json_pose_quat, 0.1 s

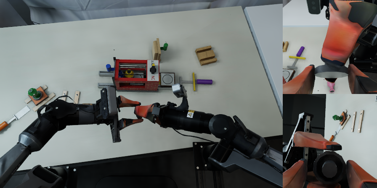R 151 -39 282, 38 86 -36, 0 -38 -92, 46. L 153 -23 275, -1 -94 -34, -100 1 1, 40. Camera 6 -2 869, 32 -7 -94, -14 -99 2
{"right": {"position": [0.151, -0.039, 0.282], "rotation": [0.545, -0.816, 0.107, -0.159], "gripper": 0.046}, "left": {"position": [0.153, -0.023, 0.275], "rotation": [0.409, 0.578, -0.582, 0.400], "gripper": 0.040}}

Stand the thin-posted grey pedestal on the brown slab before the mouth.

{"right": {"rotation": [0.544, -0.817, 0.107, -0.159], "gripper": 0.029}, "left": {"rotation": [0.410, 0.578, -0.581, 0.400], "gripper": 0.028}}
